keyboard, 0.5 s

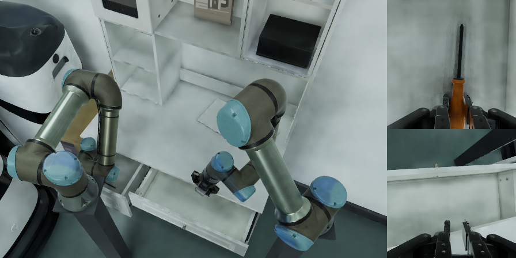R 29 1370 662, -27 96 12, -81 -29 51, 20. L -514 1674 861, -4 99 -9, -42 -10 -90, 23. Camera 1482, 0 81 58, 100 0 0

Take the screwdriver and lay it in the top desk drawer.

R> d28 f115 s74 k5 q6 l13 L> x23
